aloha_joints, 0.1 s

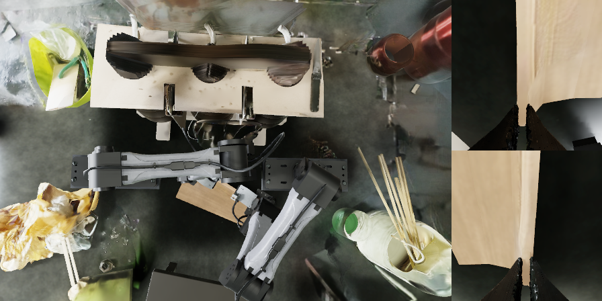R joints 149 193 53 50 -1 89, -107 -163 65, 0 -1 -100, 87 -50 0, 9. L joints -85 189 55 47 -6 35, 26 68 70, 9 -3 -100, -86 50 -10, 9. Camera -9 -17 1144, 9 -3 -100, 1 -100 3
[-1.483, 3.304, 0.966, 0.814, -0.108, 0.619, 0.09, 2.598, 3.377, 0.933, 0.876, -0.018, 1.556, 0.09]

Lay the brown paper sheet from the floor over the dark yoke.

[-1.535, 3.206, 0.829, 0.842, -0.084, 0.548, 0.00, 2.608, 3.210, 0.824, 0.806, -0.021, 1.557, 0.00]
